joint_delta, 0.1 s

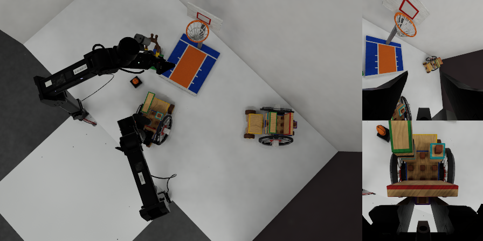R joints 66 93 87 -73 12 43, 171 -19 141, 22 9 -97, 37 -93 0, 31. L joints -25 96 113 -46 11 -51, 426 74 357, 69 -53 -50, 2 -67 74, 75. Camera 244 -179 1233, 8 7 -99, 71 -70 0

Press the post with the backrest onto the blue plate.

R486544548490507544469 L500500500500500500501
